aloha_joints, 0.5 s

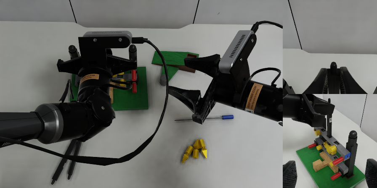R joints 6 83 -31 -73 -53 39, 298 -96 235, 48 83 -28, 87 -50 1, 69. L joints -52 103 -51 -75 -53 42, 392 83 213, 94 5 -33, 5 -100 -1, 12. Camera 11 -14 700, 47 0 -89, 1 -100 0
[-0.900, 1.799, -0.893, -1.306, -0.923, 0.728, 0.12, 0.113, 1.453, -0.535, -1.269, -0.927, 0.674, 0.69]

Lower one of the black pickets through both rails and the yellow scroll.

[-0.901, 1.841, -0.880, -1.273, -0.942, 0.653, 0.00, 0.113, 1.453, -0.535, -1.269, -0.927, 0.674, 0.70]
